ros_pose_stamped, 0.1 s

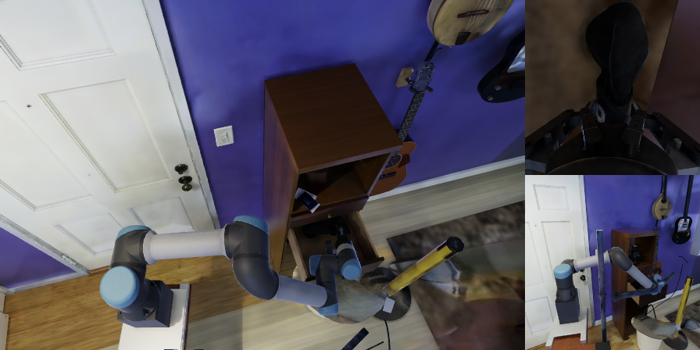R 810 323 -156, 5 79 -61, -17 61 78, 55. Camera 446 -258 1325, 1 51 -86, 100 -1 0
pose: {position: {x: 0.8096, y: 0.3233, z: -0.1563}, orientation: {x: -0.064, y: 0.895, z: 0.438, w: 0.059}}
gripper: {position: 0.0547}

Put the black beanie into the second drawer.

pose: {position: {x: 0.8102, y: 0.3238, z: -0.1597}, orientation: {x: -0.058, y: 0.888, z: 0.452, w: 0.060}}
gripper: {position: 0.0161}
